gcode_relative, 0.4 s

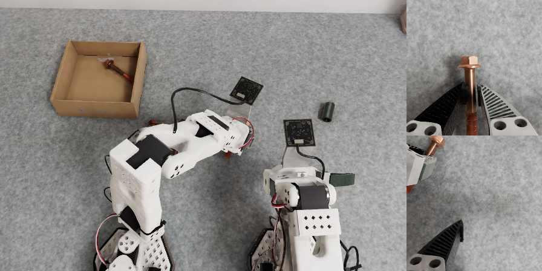R 119 -118 45, 48 3 -88, 2 -100 -2, 111. L 194 -56 23, 36 -30 -88, -52 -85 8, 10. Camera -64 5 566, 44 2 -90, 1 -100 -2

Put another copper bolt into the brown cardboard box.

T2 G91 G1 X53.9 Y51.5 Z46.4 A3.0 B-3.4 C6.2 S0.0
